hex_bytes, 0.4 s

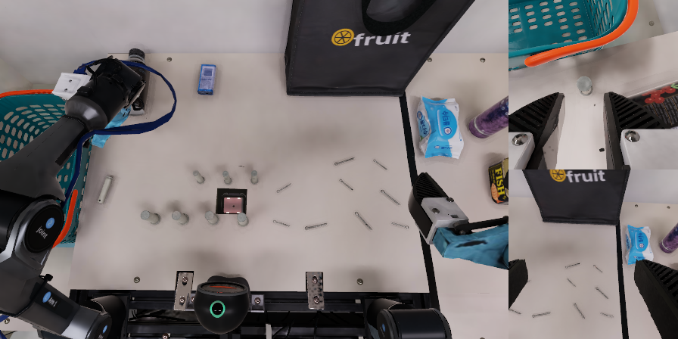R 259 360 90, -1 64 77, 100 -2 3, 96. L -336 629 309, -49 86 15, 26 -2 97, 33. Camera 691, -1 96 29, 100 1 0

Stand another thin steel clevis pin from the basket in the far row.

80080080080080080000086A7EE87B7F67F37EFA86
